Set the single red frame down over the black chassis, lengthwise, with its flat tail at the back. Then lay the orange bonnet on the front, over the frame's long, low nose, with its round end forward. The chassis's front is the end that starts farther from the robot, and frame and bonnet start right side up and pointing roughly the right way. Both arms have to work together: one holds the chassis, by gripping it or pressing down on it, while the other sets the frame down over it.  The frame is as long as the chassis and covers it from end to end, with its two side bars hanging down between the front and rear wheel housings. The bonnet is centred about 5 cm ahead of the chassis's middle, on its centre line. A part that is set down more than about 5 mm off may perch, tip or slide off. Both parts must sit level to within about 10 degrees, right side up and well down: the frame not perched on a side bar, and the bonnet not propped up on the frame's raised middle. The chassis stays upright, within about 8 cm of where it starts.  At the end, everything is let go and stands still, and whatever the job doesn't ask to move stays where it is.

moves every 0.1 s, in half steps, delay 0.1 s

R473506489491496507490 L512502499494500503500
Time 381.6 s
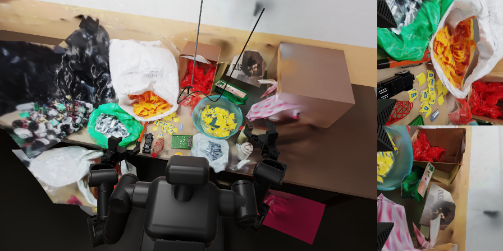C560 R593766413485527595599498517108e574794292 L418803398527557578594500467108e409788271

R444514479479494512490 L522506500488500503500
R444502481483492510492 L526500503492502503500
R442498484483492510486 L526498503492500503500
R438508478487490513489 L528502501488500505500
R458498486487496507492 L522496504494502503500e479500530
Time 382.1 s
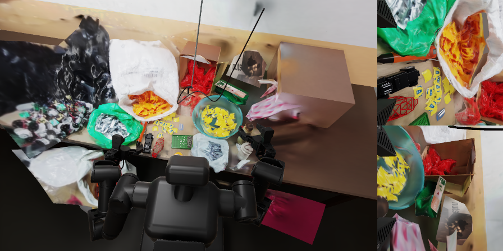C560 R580769408476539589597510522095e578793297 L422805397524565572595500468108e407790276

R483504488482500506500e617450486 L516496502498502500500
R472506479475500509489e629438501 L512504501492500503500
R446506465467496515489e627432504 L524504500488500505500
R442502459468494517491e624426492 L526498503492502505500
R429504449462492522487e631412481 L526500503490500503500
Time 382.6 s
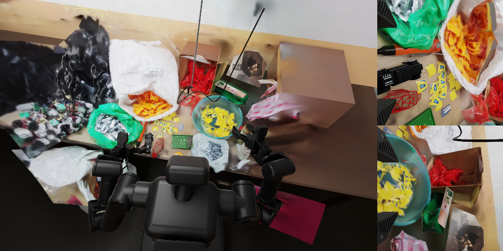C560 R572772408472544585596515524082e588789297 L426806397523570568595500468108e404791285

R420514442456492524490e626406478 L518504502486498505500e415456557
R432524446458494522492e603416482 L510500503486496505500e417452556
R433534452458492520487e576428495 L514498501484496506500e428456565
R434534464465490515489 L518500500482496506500e436456569
R448522477477492510492 L518502500484498506500e443454554
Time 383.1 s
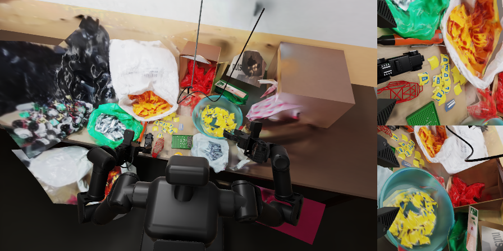C560 R555773399457559568589538523065e610772294 L434807397522576562594500467108e391784294

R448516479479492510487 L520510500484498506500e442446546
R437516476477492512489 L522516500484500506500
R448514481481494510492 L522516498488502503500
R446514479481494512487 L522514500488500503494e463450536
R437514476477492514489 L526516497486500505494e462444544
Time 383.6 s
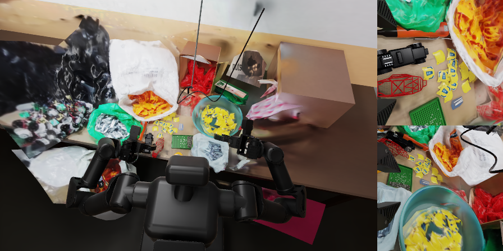C560 R541777393447565554583552520049e614766299 L439808397518583553595500468108e380773305

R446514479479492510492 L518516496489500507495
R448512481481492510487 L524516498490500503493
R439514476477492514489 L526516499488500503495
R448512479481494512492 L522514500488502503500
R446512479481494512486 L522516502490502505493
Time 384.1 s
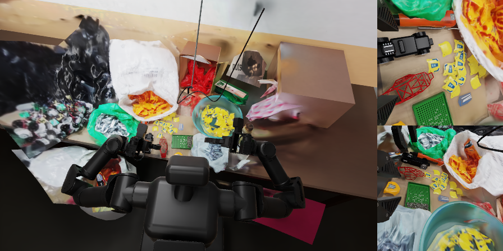C560 R526780387436567537576564514032e614765306 L445812396515589544595500468100e376766316

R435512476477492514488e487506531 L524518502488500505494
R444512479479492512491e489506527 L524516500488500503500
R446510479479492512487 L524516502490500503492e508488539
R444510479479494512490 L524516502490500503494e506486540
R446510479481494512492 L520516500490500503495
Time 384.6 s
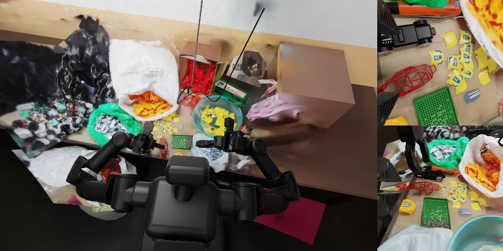C560 R512783382427565521567574506015e610768312 L450816396512593535595500468092e378765325

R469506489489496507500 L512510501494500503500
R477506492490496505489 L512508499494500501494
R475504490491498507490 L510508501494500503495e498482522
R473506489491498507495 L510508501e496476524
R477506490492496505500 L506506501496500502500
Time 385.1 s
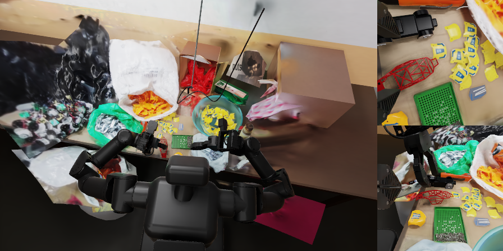C560 R504784378422562512562578500000e606771315 L454819396510595530595500469085e380764331

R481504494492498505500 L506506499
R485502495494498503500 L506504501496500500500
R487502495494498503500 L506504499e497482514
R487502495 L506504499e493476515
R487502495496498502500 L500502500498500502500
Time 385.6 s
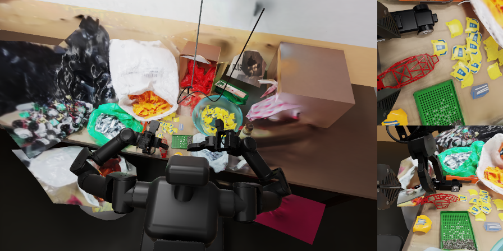C560 R500785377420560507560580498000e604773317 L456820396510596527595499469084e380762334

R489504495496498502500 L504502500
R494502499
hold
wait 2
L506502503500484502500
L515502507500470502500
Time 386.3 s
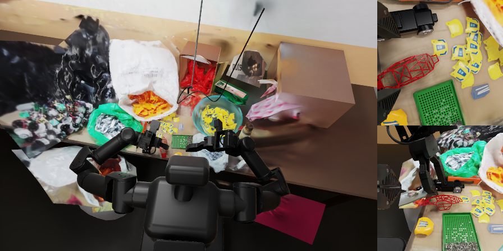C560 R498786376419559506559581496000e603773317 L456820397508596527596500471084e380761335

L524504500498466498500
L522504502498464498500e511506509
L520510502498464498500e512504515
L517512506500466502500
L515526505500478500493
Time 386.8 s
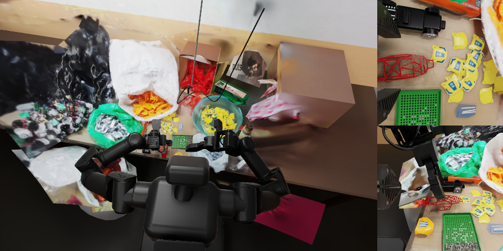C560 R498786376419559505559581496000e603773317 L460821399499596527600500504084e384764337

L510532501500492500493
L500532500500496500495e499492506
L502520498e493482511
L494514503500498502494
L498514504500500500494
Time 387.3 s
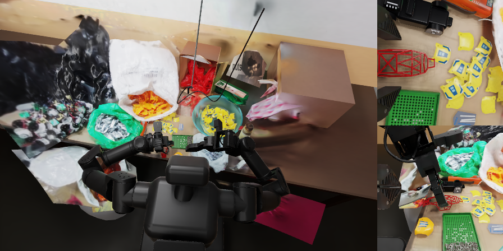C560 R498786376419559505559581496000e603773317 L461827399497596527599500511077e385764339

L498518502500500500495
L500516500
L500516498e497486510
L500516500e495482513
L496512502
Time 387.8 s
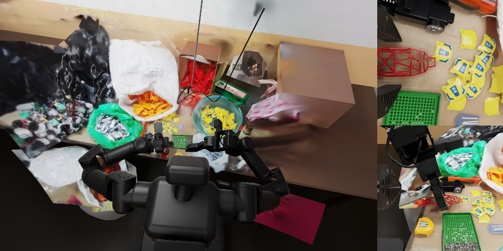C560 R498786376419559505559581496000e603773317 L462831400497596527599500511072e385763339

L498508500
L498502502500500500492
L498500502500500500492
L498500502500500500484
L500500500500500500484
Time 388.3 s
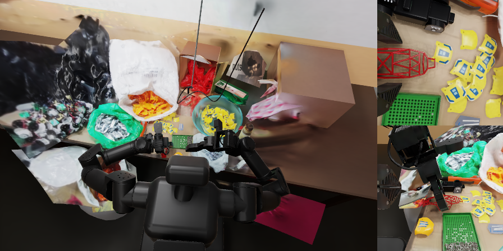C560 R498786376419559505559581496000e603773317 L461832400497596527599500511065e385762340

L500500500500498500484
L500500500500498500484
L500500500500500500484
L502500498500500500492
L500500498500500500492
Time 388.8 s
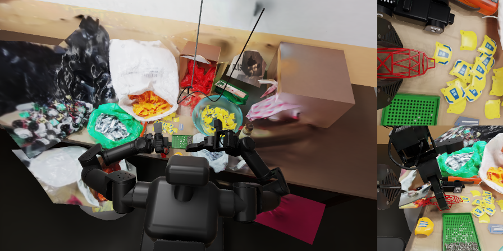C560 R498786376419559505559581496000e602774317 L461832400497596527599500511053e385762340

L500500500500500500492
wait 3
R474516505 L500480500
R449530511 L498460500
R439534510 L497448506
R441534512 L487450509502502500490
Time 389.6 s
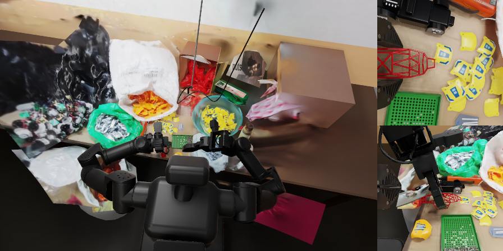C560 R494789377420559506559581496000e599776319 L461829399496596526599501511053e385761340

R439536512 L481454510502506500490e478456506
R441536512 L477456512e476452504
R441536512 L465472513502506502490
R439536514 L457490514502510500490
R441534512 L451498515500508500490
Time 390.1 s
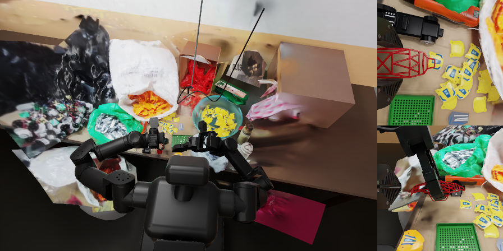C560 R477799381419559506559581497000e586782323 L455820401498596527600500506053e379752340

R441534512 L449496517500508500490
R439538512 L449496517502508500490
R441536512 L449496517502508502490
R443536512 L451496517500508502490
R443536514 L450496519502508500490
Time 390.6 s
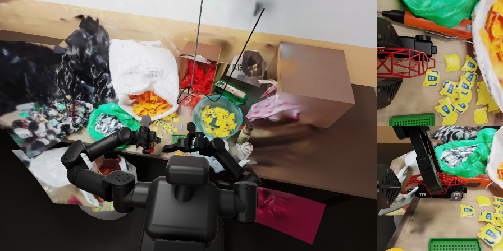C560 R464807384419559505559581496000e576785327 L445820403500596527600500498053e374746336

R445534511 L452496519502506500490
R467520507 L467496513
R473516507e494492517 L487496509
R473518509e496488520 L497496506
R477522506 L498496504
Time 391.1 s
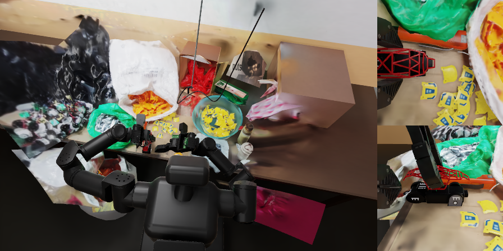C560 R452814386419558505558581496000e567785331 L437820406502596527600500493053e372743333

R480516506 L498496504
R482512506 L498496504
R486508505 L498496504
R490508505e508488515 L498496502
R490508505e510486517
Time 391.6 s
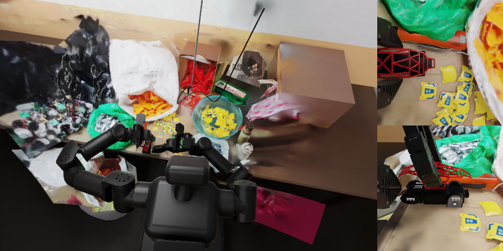C560 R447817387419558505558581496000e565784333 L437820406502596527600500493053e372743333

R494510505
R490510503
R492506503
R498502502e507492507
Re511492507
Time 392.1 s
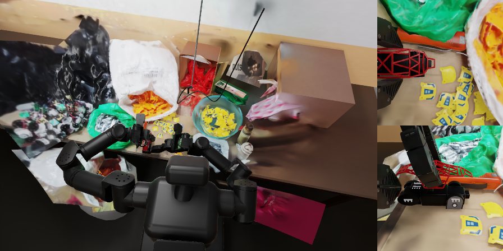C560 R445818388419559505558581496000e565782336 L436820406502596527600500493053e372743333

R502502504
hold
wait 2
R490508503500502500500 L502504500
R478516506500504500500 L502506500500502500490
R480518502 L502510500
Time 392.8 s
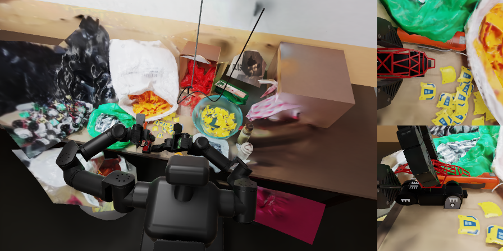C560 R444819389419559506559581496000e565781337 L436819406502596527600500493053e372743333

R490518497 L502512498
R498516498e509490511 L502514498
R500514498e511488513 L502514496
R504512502 L502514496
R502510500 L502514496
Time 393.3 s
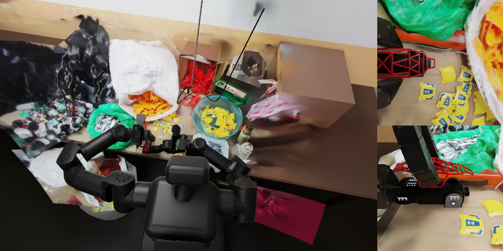C560 R442822389419559507558581495000e564781338 L437821407502596528600500492053e372743333

R504512500 L502514498
R504514500 L502514498
R506514499e511490509 L502520496
R506512499e511490511 L502524496
R508514499 L502524496
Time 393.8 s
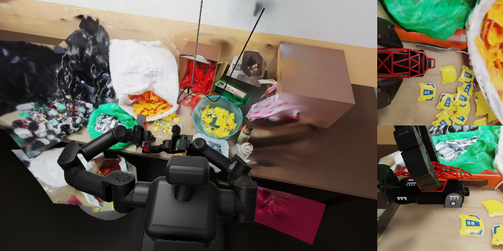C560 R441823389418557507557582495000e565780339 L437823407502596528600500492053e372744333

R506512499 L500520496
R506512499 L500520496
R506512499 L500520496
R506512499 L502520496
R506512499e511490511 L502518496
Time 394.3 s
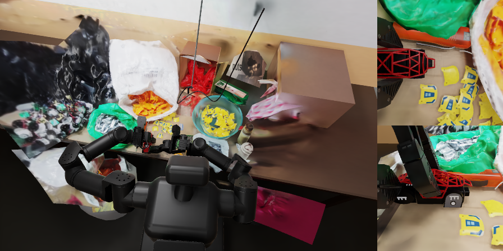C560 R441823389419558507557582496000e565779340 L437827407502596528600500492053e372745334

R506512499e511490511 L502514496
R506512499 L502508496
R506512499 L502506496
R506512499 L502506496
R506510499 L502506496
R506510499 L502506496
R506512499 L502504498
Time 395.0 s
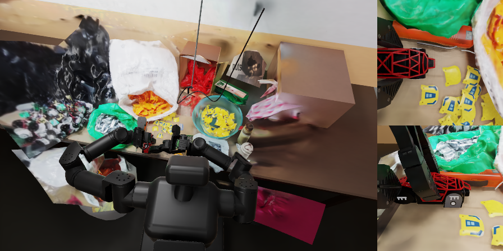C560 R441823389418558507557582496000e566778341 L437829407502596528600500492053e373746334

R506512499
R506512499
R506510499
R506510499
R506512499
R506512499
R506510499 L500500498500502500517
R506510499 L500500500500502500517
R506512499 L500500500500500502514
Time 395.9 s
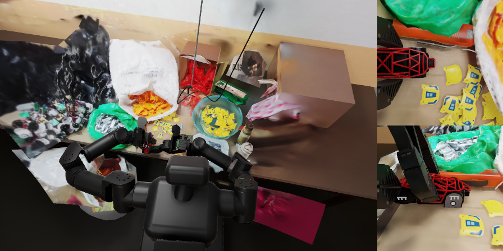C560 R441823389418558507557582496000e566778341 L437829406502596527600500492054e373746334

R506512499 L498500500500500502506
R506510499
R506510499
R506512499
R506512499
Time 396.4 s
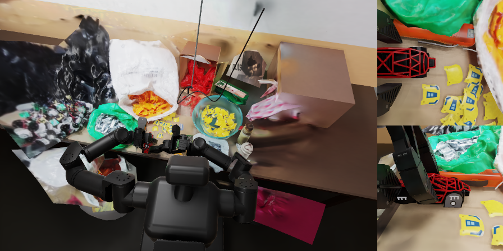C560 R441823389418558507557582496000e566778341 L437829406502596527600501492068e373746334

R508500499 L500474502
R508490499 L500450502
R534480497 L506444503
R556470497 L512452501
R566464500 L516456496
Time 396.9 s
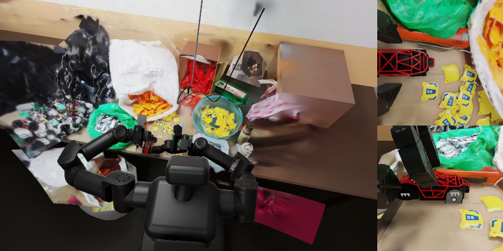C560 R446822388420560506559580495000e570777340 L437822405501596527600501492068e372744334

R564462498 L527470491504502498500
R564462496 L539488486506502497500
R566462496 L546500479504504500500
R538474496 L531502485
R538474498 L531502485
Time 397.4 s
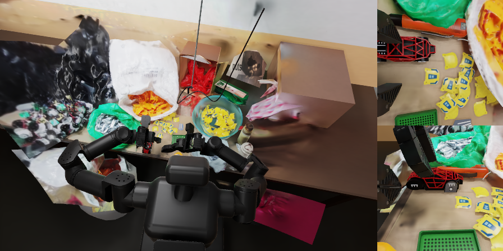C560 R463815388420560507559580495000e585774337 L445817403502596529599501490068e373744335

R550468493 L536502482502502500500
R568464499 L552502473
R566464496500500502514e550484473 L548502473502504500500
R566466496500500502508e548484473 L548502475
R566466496500500504507 L548504475502504498500
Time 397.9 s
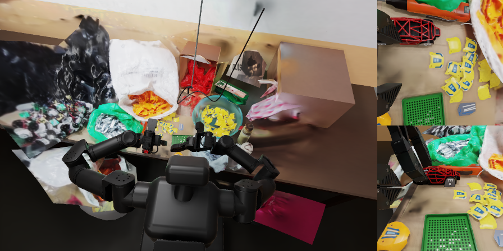C560 R478809386420560506559580495004e596770332 L455817398503595531599501488068e375748337

R540476500 L531502485
R540476498500500502513 L528504483
R550470493500500502513 L536504482502502500500
R568468499502502502510 L550506473504504500500
R538478498 L528504483
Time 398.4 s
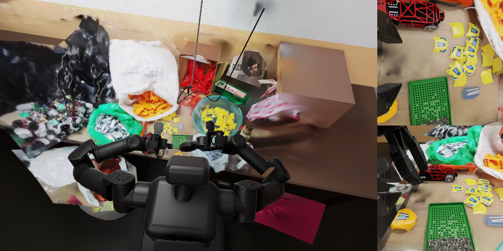C560 R490804386420559506559580495016e604765328 L462817394504594533599500487068e378752339

R540480496500500502521 L530504481500504498506
R551474491500498502520 L536504482502502500506e518506518
R570472499500500500515 L548506475e524510524
R568470497500500502526 L548506475502504500506
R568472499500500502522 L546508477502504498505
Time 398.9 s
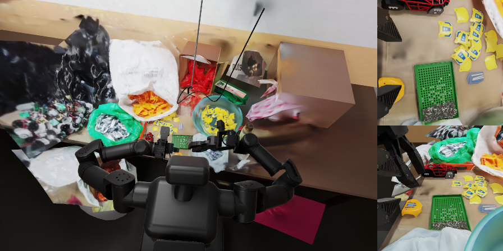C560 R506799384420559506559581495040e614757322 L473818389505594535599501485074e383755344

R564474500500500502517 L542508478502504498500
R540480500502502502506 L528506483
R532482501502502502522e512488483 L525506486500502500506e516498519
R530484495500500502521e509490487 L523506490502502500505e514494521
R530484499500500502516 L521502490
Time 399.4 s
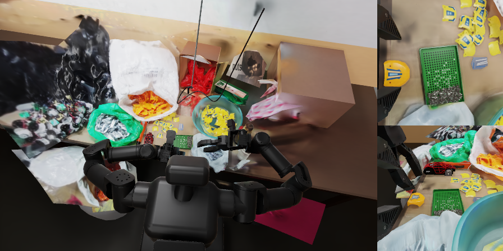C560 R519796383420559507559581495069e620750317 L481820385506593536599500483080e388759347

R522484500500500502506 L517502490
R516486500 L515502492
R512486501 L514502495e510490515
R510488501 L510504495e508484517
R510488501 L510500497
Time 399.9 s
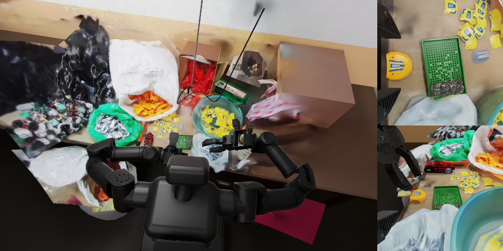C560 R525794383420559506559581495079e621747314 L484821384506593536598500482082e391759350

R510488501 L510500495
R508488499 L510500495
R504488500 L508500497
R500490500 L506502497e503486512
R496490500 Le501484510
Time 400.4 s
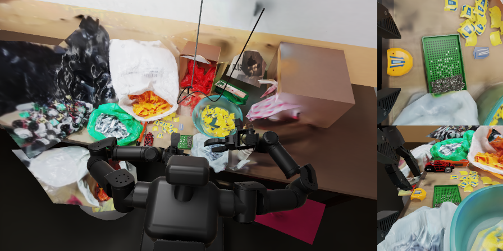C560 R528793383420559507559581495079e622746314 L486821383507593536598500482082e392758352

R496490500
R496492500
R496494500
R498496500
R498496500
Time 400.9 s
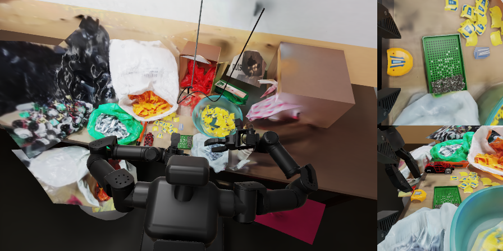C560 R527793383419559507558581495079e622746313 L486821383506593537598500482082e393756353

hold
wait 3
L498516502
L496528504
L492532505
L492528503
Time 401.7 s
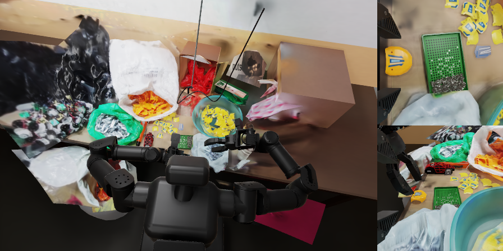C560 R527792383419558506558581495079e622746314 L486823383507593537598500482082e393757352

L494524503502498502492
L496520500502498502492e503492508
L498518498498500500491e503486510
L496514502500500500495
L494514505
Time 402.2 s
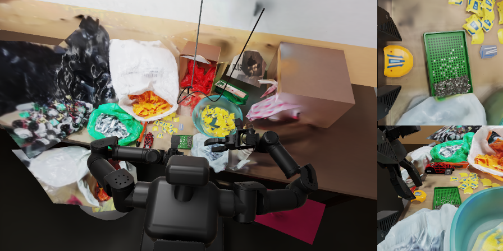C560 R527792383419558507558581495079e622746314 L486828383507593537598499482074e393756353

L496516502
L496512502
L498506500500500502492e503492508
L498502500500500502492e503490508
L498500502500500500484
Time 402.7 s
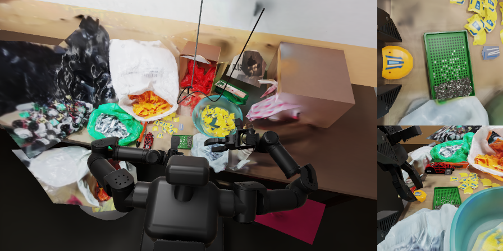C560 R527792383419558507558581495079e622746314 L486831384506593537598500483070e393756353

L498500500500500500484
L498502500500500500484
L498500500500500500484
L498500500500500500484
L498500500500500500484
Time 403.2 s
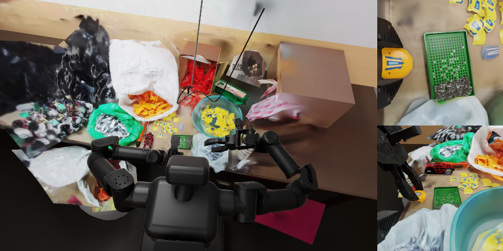C560 R527792383419558507558581495079e622746314 L486831384507593537598500482052e393756354

L500500500500500500492
L500500500500500500492
L500500500500500500492
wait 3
L479468516496498500490
L457434530494498501490
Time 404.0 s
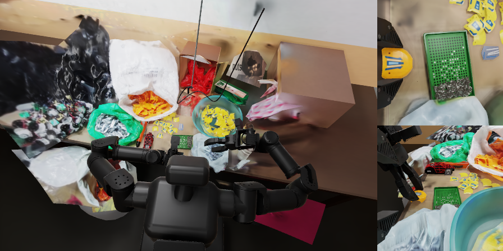C560 R527792383419558507558581495079e622746314 L485830383506593536598500482052e392754353

L441418556496496500490
L436426561494496501490
L436454561496494500490
L437476558496494500490
L442492546494496501490
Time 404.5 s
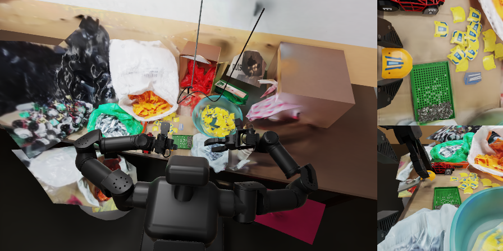C560 R527792383419558507558581495079e622746314 L470817394505596529599500485052e383742350

L441492552494494501490
L441496550492494501490
L441496550494496501490
L440496548494496501490
L440496548494494503490
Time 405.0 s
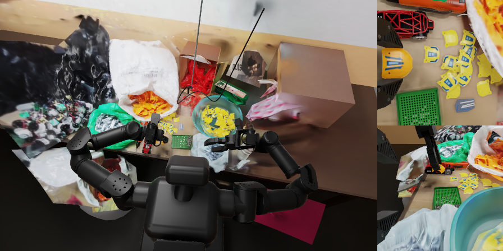C560 R527792383419558507558581495079e622746314 L456817404503598522599500487052e379737347

L444494546494494503490
L467494531
L474496527498498500490
L476498522498498498490
L474496525498496500490
